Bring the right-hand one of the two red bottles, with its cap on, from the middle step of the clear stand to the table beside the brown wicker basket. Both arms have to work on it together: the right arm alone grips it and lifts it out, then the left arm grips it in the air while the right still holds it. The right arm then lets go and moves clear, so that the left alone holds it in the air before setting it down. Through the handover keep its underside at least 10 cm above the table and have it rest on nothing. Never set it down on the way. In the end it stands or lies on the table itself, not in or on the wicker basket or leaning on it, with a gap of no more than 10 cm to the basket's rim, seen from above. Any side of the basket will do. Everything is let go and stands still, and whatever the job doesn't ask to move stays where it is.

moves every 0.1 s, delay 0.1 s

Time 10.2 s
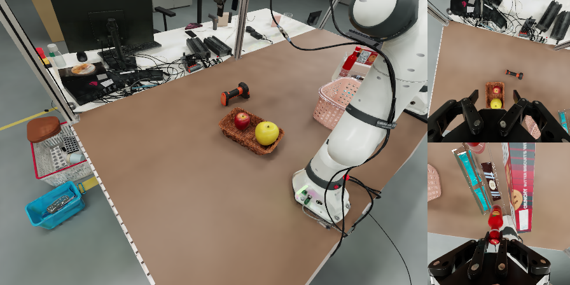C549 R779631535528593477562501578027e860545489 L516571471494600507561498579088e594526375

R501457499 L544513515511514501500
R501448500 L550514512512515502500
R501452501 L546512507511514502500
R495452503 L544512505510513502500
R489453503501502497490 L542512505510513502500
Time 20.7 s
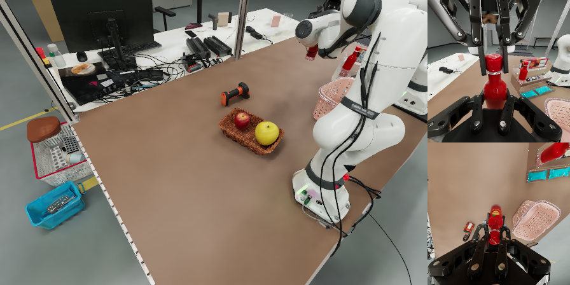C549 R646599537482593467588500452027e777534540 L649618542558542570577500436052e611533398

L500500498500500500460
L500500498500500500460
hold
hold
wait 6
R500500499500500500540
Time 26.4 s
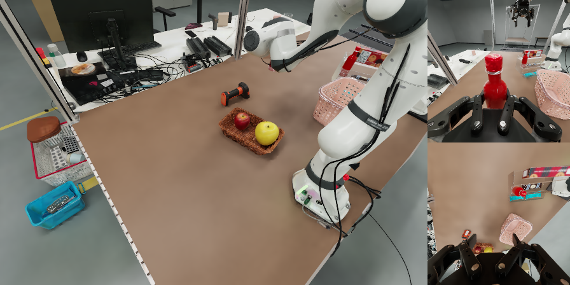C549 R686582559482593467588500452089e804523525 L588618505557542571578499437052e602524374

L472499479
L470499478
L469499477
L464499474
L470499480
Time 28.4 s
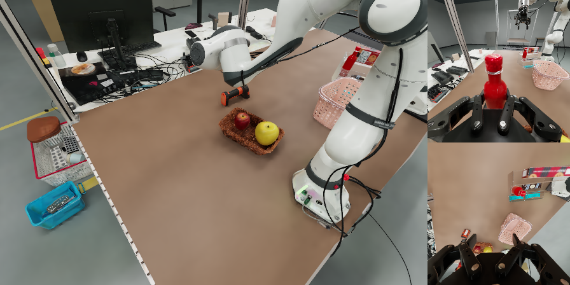C549 R687581559482593467588500453089e804523525 L540617473556541572579500438052e590526371

L462511484498503501490
L461514483498504501490
L460517482498504501490
L456520480498504500490
L463518484498504500490
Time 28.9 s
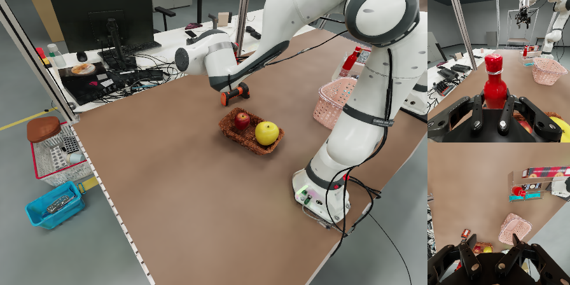C549 R687581559482593467588500453089e804523525 L528618466556541572579501438052e583529373

L463524483498504500490
L463528483497504501490
L461532481497505501490
L468528484497505501490
L471534486498505500490
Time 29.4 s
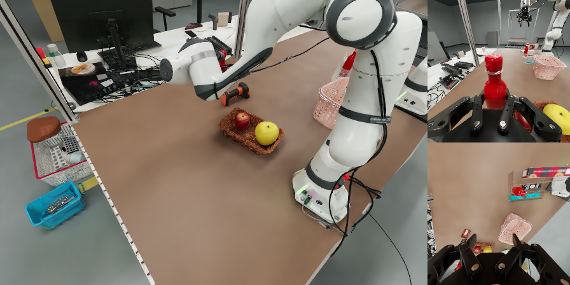C549 R687581559482593467588500453089e804523525 L517624460556540573579501439052e575533376

L474541488498504500490
L475549488497504500490
L480540491498504500490
L485543494498504500490
L489546497498504501490
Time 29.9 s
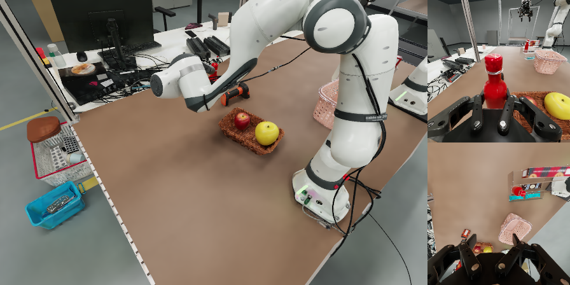C549 R687581559482593467588500453089e804523525 L510636455556541572579500439052e566540380

L491551499499504501490
L492543500499503501490
L491546502
L490548503
L490549504
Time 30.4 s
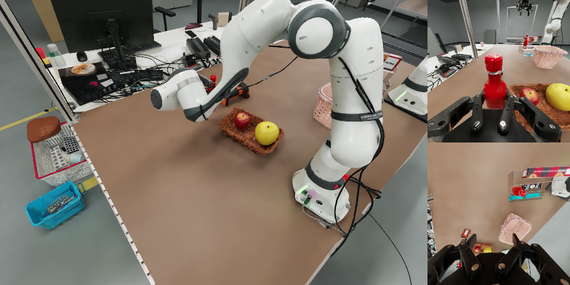C549 R687581559482593467588500453089e804523525 L510650454558541571578500437052e560546383

L490545503
L490541503
L490536503
L490531503
L491527503
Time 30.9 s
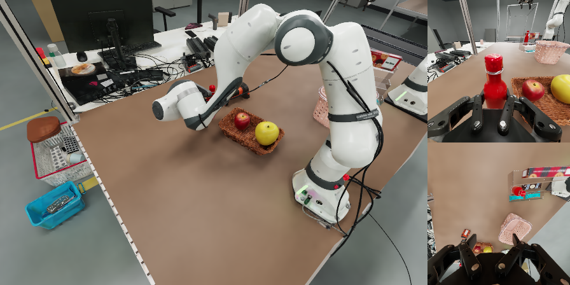C549 R687581559482593467588500453089e804523525 L510662454558541571577500437052e555552385

L491524503
L492522503
L492521503
L492521502
L492522502
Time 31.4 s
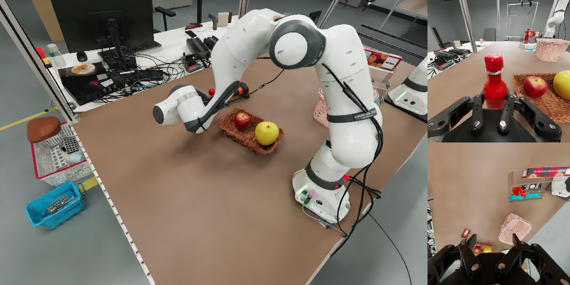C549 R687581559482593467588500453089e804523525 L509667454558541571577500437052e553555386

L492519502
L493517502e489514498
L493514503e490512498
L493512502
L494512500
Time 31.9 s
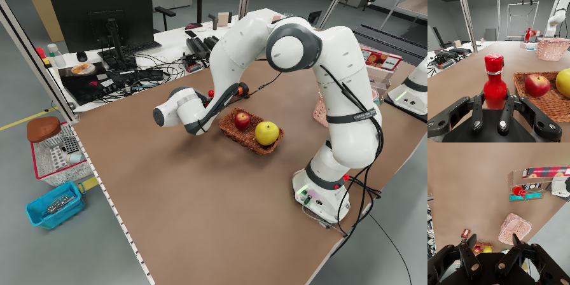C549 R687581559482593467588500453089e804523525 L509669455557541571578500437052e552556386

L494512499498503501490
L496511499498503500490
L497509499
L498505500
L499503499
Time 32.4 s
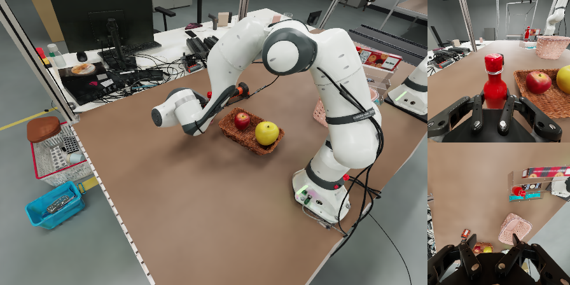C549 R687581559482593467588500453089e804523525 L507671455558541570577501436052e550558386

L500503499
L500503499
L500503499
L501503499
L501503499499500500537
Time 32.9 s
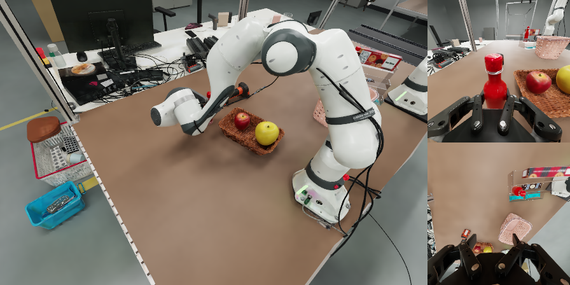C549 R687581559482593467588500453089e804523525 L507671455559542569576500435052e550559386

L501503499499500500537
L501503499499500500537
L501501499500499500530
L500497500500499500521
L500495500500500501512
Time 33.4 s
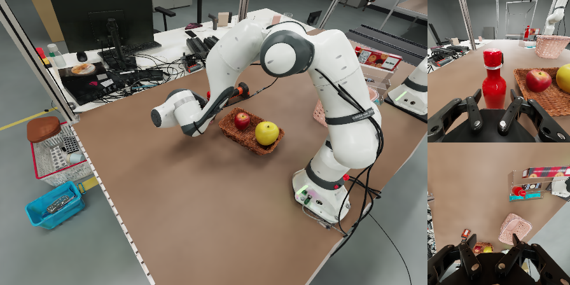C549 R686581559482593467588500453089e804523525 L507673455559542569576499435080e550560386

L500494500
L500495500
L501495500
L502496500
L502496499
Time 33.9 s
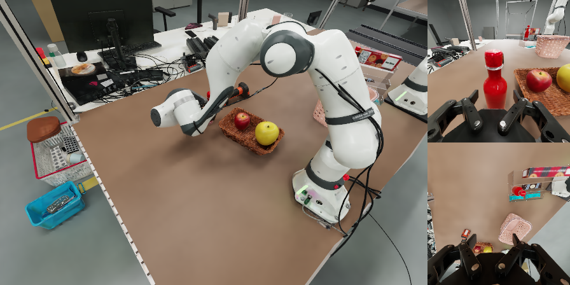C549 R686581559482593467588500453089e804523525 L507673455559542569576500435088e550559386

L503498499
L503499499
L504500498
L500497494
L495494490
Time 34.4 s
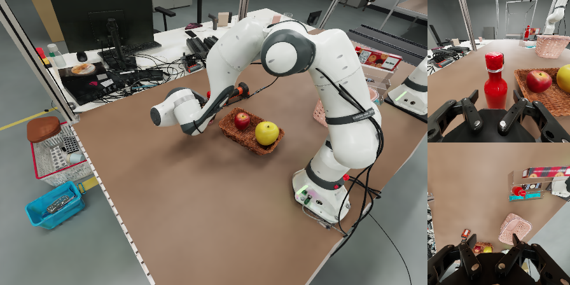C549 R686581559482593467588500453089e804523525 L507672455559542569576500435088e550559386

L484484478
L475473468
L468463461
L463457458
L463454459
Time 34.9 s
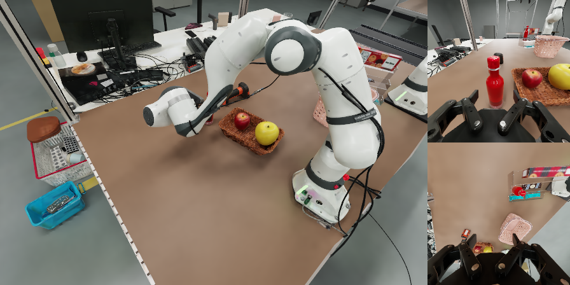C549 R686581559482593467588500453089e804523525 L501665446557544569577501436088e550556383

L465453462
L473462472e491502478
L480472481e492503483
L488485491
L494493498501501497500
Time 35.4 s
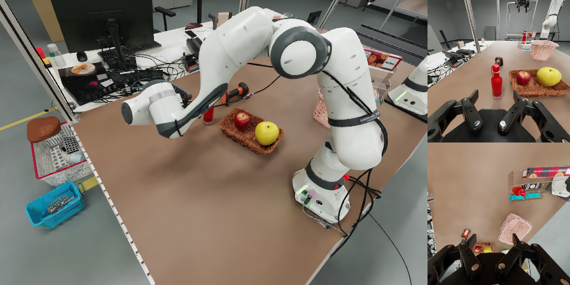C549 R686581559482593467588500453089e804523525 L490651433557544570577501437088e550554375

L497498502502501497500
L498499502502502497500
L498499501502502498500
L497499500502501498500
L496501499
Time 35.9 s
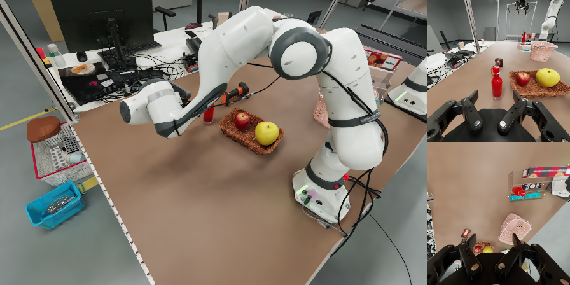C549 R686581559482593467588500453089e804523525 L490649433557543570577500436088e549554375

L496502499
L497503500
L498503501
L499501502
hold
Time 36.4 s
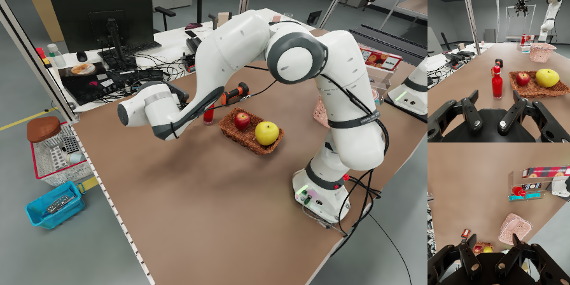C549 R686581559482593467588500453089e804523525 L489650433558541570577500436088e548555374

hold
hold
hold
hold
hold
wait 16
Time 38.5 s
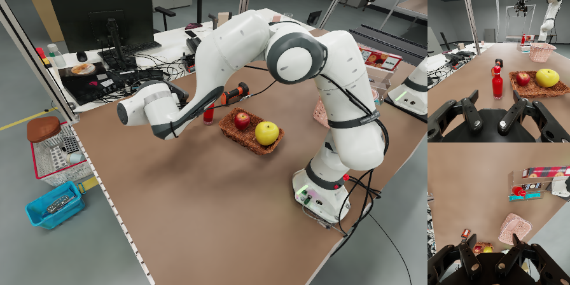C549 R686581559482593467588500453089e804523525 L489649433558542570577500436088e548556374

hold
hold
hold
hold
hold
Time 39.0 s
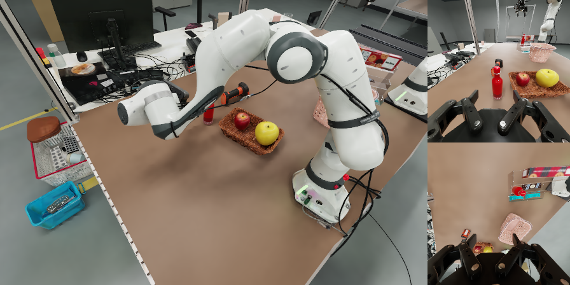C549 R686581559482593467588500453089e804523525 L489649433558542570577500436088e548555374

done
